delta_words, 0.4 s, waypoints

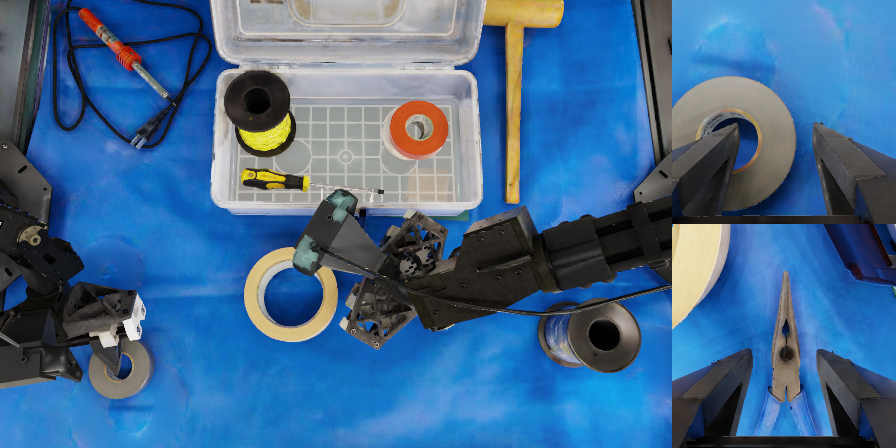R 54 658 80, -15 96 22, 52 -12 85, 35. L -283 653 -37, 10 74 -66, -99 -1 -17, 35. Camera 678, 0 98 21, 100 0 0

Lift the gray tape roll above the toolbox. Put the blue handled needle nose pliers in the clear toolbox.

R right 2 down 2 tipaway 0 close 5 L right 0 tipaway 0 close 4
